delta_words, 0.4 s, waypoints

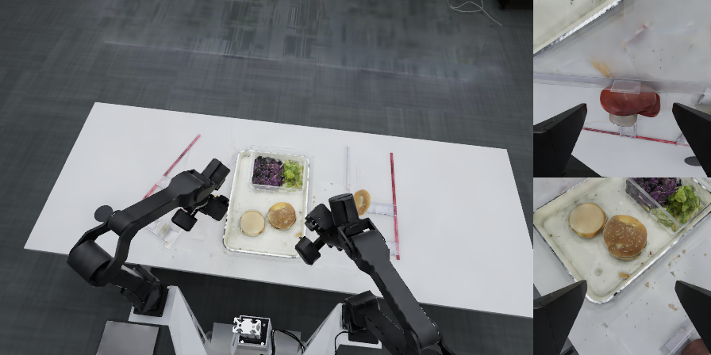R 148 860 289, -36 83 42, 73 -2 68, 85. L -189 907 392, -16 94 32, -53 19 -83, 85. Camera 999, 2 89 46, 100 -2 0

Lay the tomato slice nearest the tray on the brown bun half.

R tipaway 0 open 1 L left 23 down 50 away 25 tipnear 1 cw 2 tipleft 3 close 1
